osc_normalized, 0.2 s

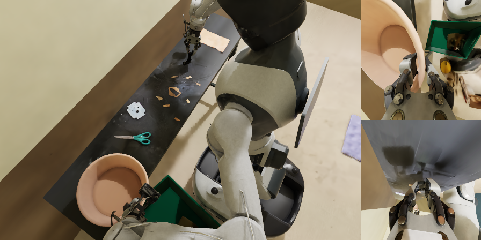R 414 -256 60, 1 31 -95, -92 -37 -13, 16. L 164 560 97, 29 -39 -87, -94 6 -34, 15. Camera -25 559 996, 25 -40 -88, -85 -53 0

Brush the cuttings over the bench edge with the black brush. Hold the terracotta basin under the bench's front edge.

[0.053, 0.081, 0.014, -0.050, -0.105, 0.191, 1.00, -0.283, -0.045, -0.001, 0.000, -0.003, -0.016, 1.00]
